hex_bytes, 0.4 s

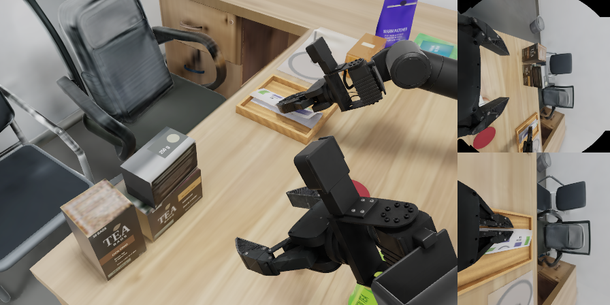R 148 651 826, -61 64 47, 61 0 79, 10. L 45 487 342, -56 59 58, 71 -3 71, 108. Camera 685, 0 71 70, 100 0 0

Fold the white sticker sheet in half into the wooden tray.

8397C579280D7EE808985800800800800800800000
